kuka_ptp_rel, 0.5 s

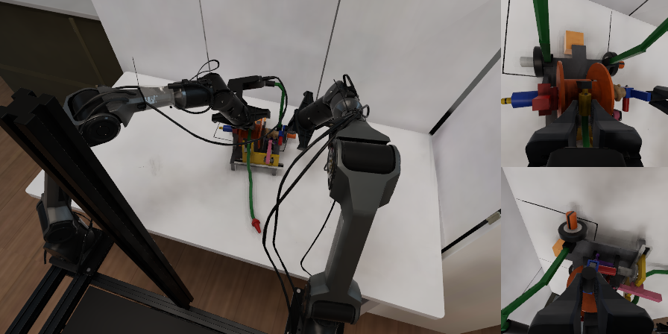R joints 10 114 -86 33 49 69, 446 -140 144, 25 46 -85, -93 -12 -34, 15. L joints -40 121 -98 11 43 -55, 424 -19 144, 43 -24 -87, 8 -95 31, 14. Camera -159 -195 799, 55 16 -82, 29 -96 0

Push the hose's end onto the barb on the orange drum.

R: PTP_REL {A1 0.51, A2 0.35, A3 0.57, A4 -0.58, A5 2.29, A6 0.47}
R: GRIP(0.0)
L: PTP_REL {A1 2.04, A2 0.55, A3 -2.20, A4 0.68, A5 -0.79, A6 0.88}
L: GRIP(0.0)
